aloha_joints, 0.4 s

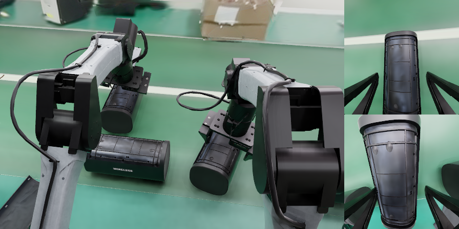R joints 9 113 90 -54 -4 27, 419 -109 83, 20 9 -98, -30 -94 -15, 98. L joints -1 142 134 -50 -9 3, 606 198 106, 53 15 -84, 2 -99 -16, 98. Camera -138 -52 647, 76 11 -64, 14 -99 0
[-0.010, 2.479, 2.342, -0.878, -0.154, 0.052, 1.00, 0.149, 1.976, 1.566, -0.945, -0.064, 0.471, 1.00]

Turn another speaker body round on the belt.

[-0.008, 2.528, 2.354, -0.880, -0.156, 0.055, 1.00, 0.156, 2.008, 1.602, -0.943, -0.067, 0.461, 1.00]
